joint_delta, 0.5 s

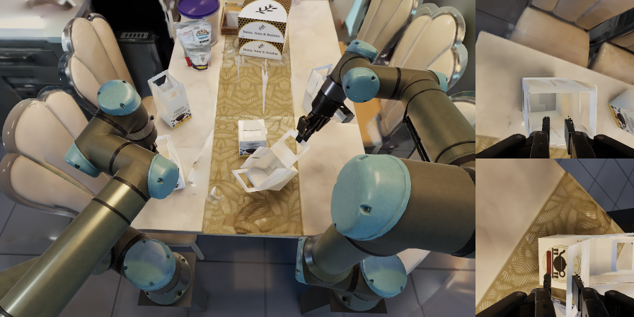R joints 81 -91 109 -89 -71 -46, 408 -133 198, -25 37 -89, -50 74 45, 27. L joints 64 -129 131 -104 -80 50, 325 331 242, 26 8 -96, 93 26 27, 19. Camera -146 49 942, 53 3 -85, 3 -100 -2

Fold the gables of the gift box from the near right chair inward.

R474529491497496472499 L500500500500500500501
